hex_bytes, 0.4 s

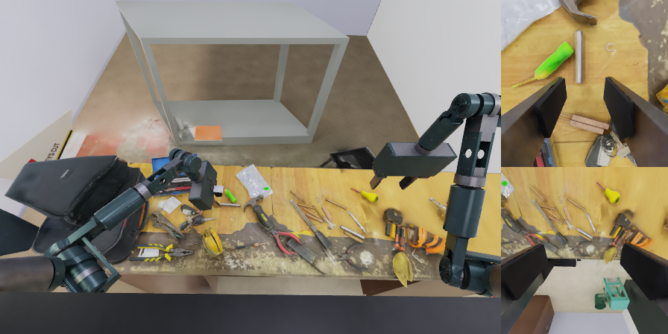R 412 577 351, -1 100 -1, 100 1 2, 80. L -104 826 420, 34 94 -2, -6 0 -100, 39. Base. Camera 889, 2 82 57, 100 -3 0

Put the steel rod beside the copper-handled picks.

8008008008008008000008077CE8EB7EC7FD7F5904800800800
